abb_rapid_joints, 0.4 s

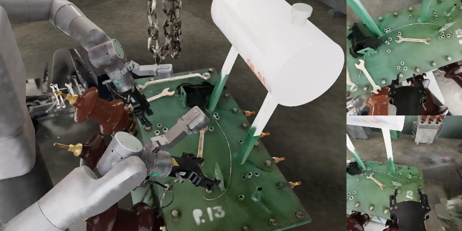R joints -6 20 -4 -126 31 62 -15, 459 -227 159, 80 10 -58, 14 -99 1, 70. L joints -60 47 81 -115 -122 35 65, 400 102 76, 40 -14 -91, -34 -94 0, 50. Camera 211 -718 812, 24 72 -66, 95 -32 0
T_ROB_R: MoveAbsJ [-6.1,19.8,-3.6,-126.1,31.3,61.5,-14.6], vmax, fine, tool0;
T_ROB_R: g_MoveTo 70.0;
T_ROB_L: MoveAbsJ [-59.6,46.6,81.4,-115.0,-121.5,34.9,65.2], vmax, fine, tool0;
T_ROB_L: g_MoveTo 49.8;

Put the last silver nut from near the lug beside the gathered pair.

Stop;
